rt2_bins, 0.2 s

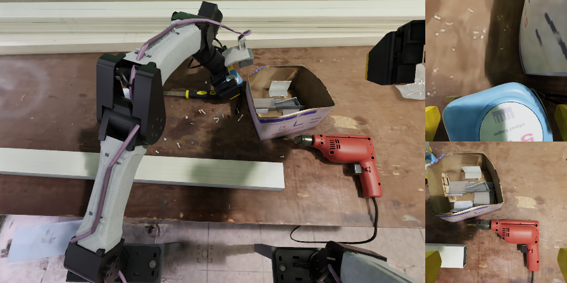R 279 -273 321, 51 0 -86, 1 -100 1, 94. L 511 -43 26, 8 -56 -83, -98 -18 2, 94. Camera 62 -3 552, 41 3 -91, 2 -100 -3

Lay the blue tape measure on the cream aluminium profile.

0 128 128 128 128 128 128 0 128 128 129 128 127 128 16
